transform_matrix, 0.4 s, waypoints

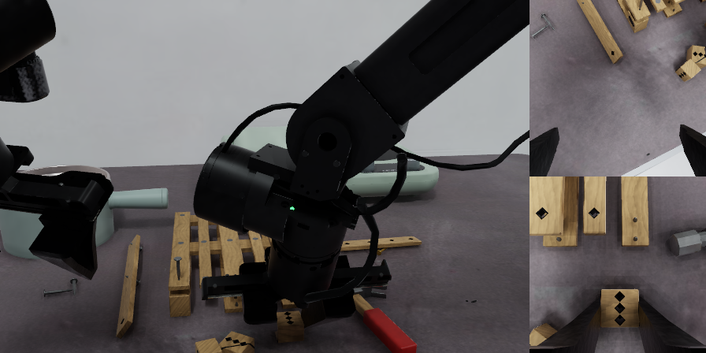R 214 -26 18, 49 0 -87, 0 -100 0, 27. L 144 184 139, 45 -22 -87, -43 -90 0, 88. Camera -227 59 315, 94 -13 -30, -13 -99 0
right matrix: 0.874 0.002 0.487 0.214 0.001 -1.000 0.003 -0.026 0.487 -0.002 -0.874 0.018; gripper: 0.027
left matrix: 0.783 -0.432 0.448 0.144 -0.373 -0.902 -0.216 0.184 0.498 0.002 -0.867 0.139; gripper: 0.088

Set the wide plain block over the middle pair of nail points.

right matrix: 0.870 -0.006 0.493 0.216 -0.006 -1.000 -0.003 -0.028 0.493 -0.001 -0.870 0.015; gripper: 0.016
left matrix: 0.782 -0.432 0.448 0.144 -0.375 -0.902 -0.216 0.184 0.498 0.001 -0.867 0.139
